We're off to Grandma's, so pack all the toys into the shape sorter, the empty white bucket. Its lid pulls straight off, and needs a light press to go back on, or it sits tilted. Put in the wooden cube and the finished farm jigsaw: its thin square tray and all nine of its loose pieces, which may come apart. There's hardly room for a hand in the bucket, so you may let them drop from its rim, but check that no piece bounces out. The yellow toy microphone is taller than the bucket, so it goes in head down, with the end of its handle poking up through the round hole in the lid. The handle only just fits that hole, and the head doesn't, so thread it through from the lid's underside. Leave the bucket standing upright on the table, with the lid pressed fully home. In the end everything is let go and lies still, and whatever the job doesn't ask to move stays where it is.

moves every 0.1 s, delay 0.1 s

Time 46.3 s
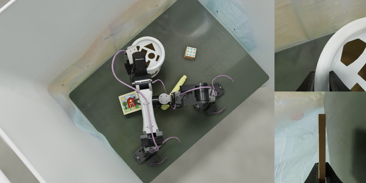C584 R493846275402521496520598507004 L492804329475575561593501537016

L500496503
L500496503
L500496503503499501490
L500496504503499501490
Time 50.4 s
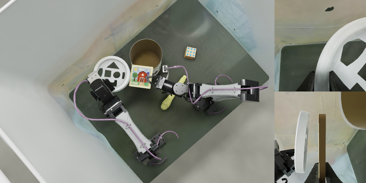C584 R510802304410516541519598503004 L449794296460575552580501560016

R512494542497513494496 L477476472502499501490
R510491531497510496496 L482482477
R508491528497509497496 L494489488
R508494527496508497496 L503494497501503499490
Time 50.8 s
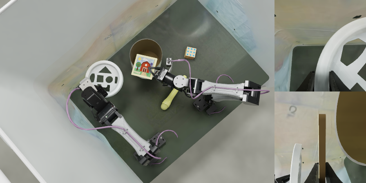C584 R513800315417520552524597500004 L441789289456574551577501564016

R508494530496508498496 L506495500501504499490
R507494528495507498496 L504494500501503499490
R503495519496504499496 L504494500
R500500513496503499496 L503494500
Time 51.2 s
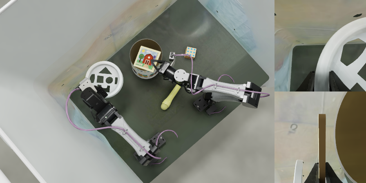C584 R517798324423523559525597496004 L441789288457574551577501563016

R499504511496502499496 L503494500
R499507510496502498496 L503493500
R499507510496502499496 L502493500
R498506508496502499496 L503493500
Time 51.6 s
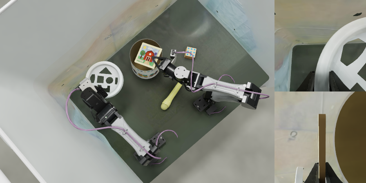C584 R518799328425524561525597494004 L441789288457574551577501563016

R498506508496501499496 L502493500
R498506508497501499496 L502493500
R498505507497501500496 L502493500
R497504504 L503493500
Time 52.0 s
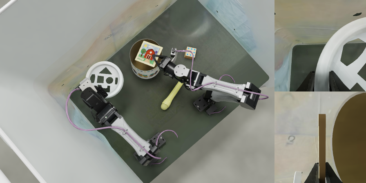C584 R519800331426525563526596492004 L441789288457574551577501563016

R496503502 L503494500
R496502502 L502493500
R496502502 L502494500
R496502502 L502494500
R496502501 L502494500
R496501501 L502493500
R497500501 L502494500
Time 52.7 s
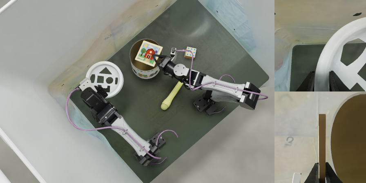C584 R519801331426526563526596491004 L441789288457574551578501563016

R497498501 L502494501
R498498501 L502496500
R498498501 L502496500
R498498501 L502496500
R498498501 L502496500
R498498501 L502496500
R498498501 L502496500
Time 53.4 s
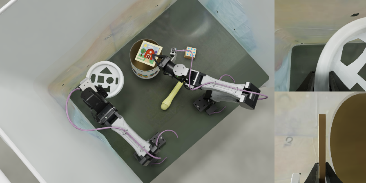C584 R519801331426526562526596490004 L442789289458574552578500562016

R498498501 L501496500
R498498501 L501498500
R499498500
hold
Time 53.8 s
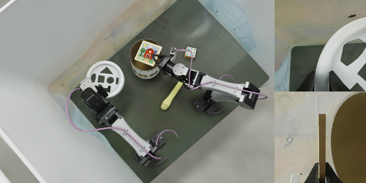C584 R518801331426526562526596490004 L442788289459574553579500561016

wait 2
R498506501497501492496
R496513501493501485496
R495519502490502479496
R499526501490502477496
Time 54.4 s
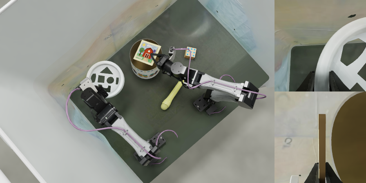C584 R516800332428532562530594487004 L442788289459574553579500561016

R504531500490502478496
R508532499492502481496
R509528498494502485496
R507524498496502487496
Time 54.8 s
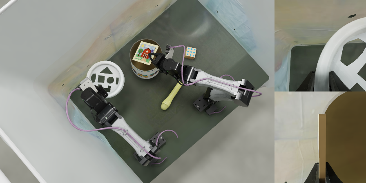C584 R514804333435548559545587479004 L442788289459574553579500561016

R506520499496502489496
R504517501497502490496
R505513501498502493496
R505510500499502494496
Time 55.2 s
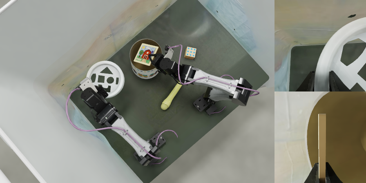C584 R515809333439555557551582475004 L442788289459574553579500561016

R506508500500502496496
R505506500500502496496
R505506501500502497496
R505506501500502497524
